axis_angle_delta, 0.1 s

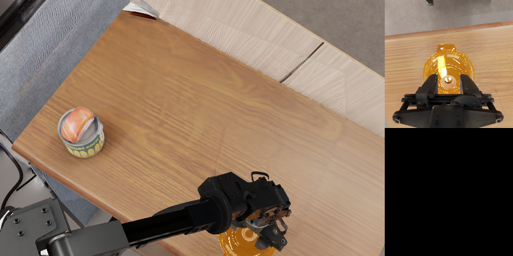R 258 -142 65, -1 -2 -100, 6 100 -2, 33. Camera 65 -177 845, 33 23 -92, 58 -81 0

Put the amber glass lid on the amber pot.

position: 0.1 -0.1 0.3; rotation: -0.48 -0.83 -0.27 0.2; gripper: 3.4
